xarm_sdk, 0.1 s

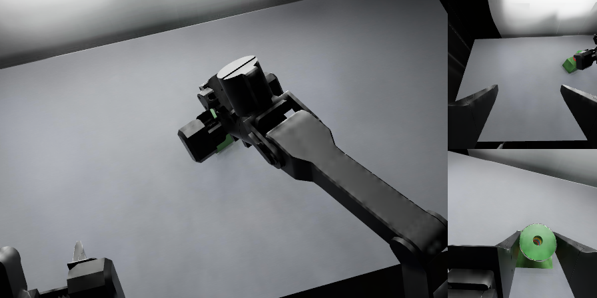R 570 -11 99, 65 28 -71, 39 -92 -1, 37. L 345 247 280, 75 -1 -66, -2 -100 -1, 86. Camera 242 61 744, 36 -10 -93, -25 -97 0
right.set_servo_cartesian([570.1, -10.7, 98.8, -179.4, -44.8, 22.3])
right.set_gripper_position(370)
left.set_servo_cartesian([345.5, 246.6, 280.5, -178.9, -48.8, -2.1])
left.set_gripper_position(850)

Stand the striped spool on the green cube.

right.set_servo_cartesian([570.8, -9.7, 89.4, -179.6, -44.7, 22.5])
right.set_gripper_position(0)
left.set_servo_cartesian([345.5, 246.6, 280.5, -178.9, -48.9, -2.1])
